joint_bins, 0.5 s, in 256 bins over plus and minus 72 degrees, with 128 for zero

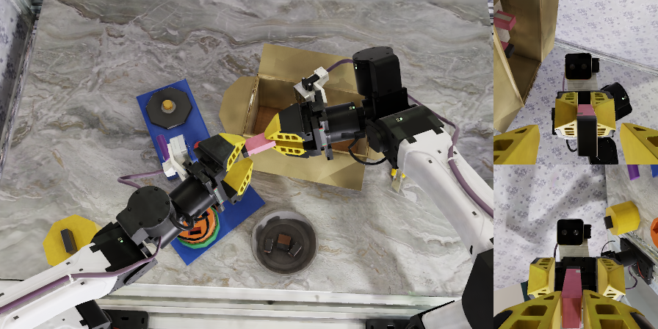R joints 21 95 71 -19 -74 62, 294 -19 262, -16 97 -19, -22 -22 -95, 13. L joints -49 67 28 37 -4 -107, 268 29 252, 72 -69 -4, 24 19 95, 54. Camera -3 -5 935, 35 3 -94, 4 -100 -2

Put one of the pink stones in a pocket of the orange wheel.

128 128 128 128 128 128 0 128 128 128 128 128 128 154
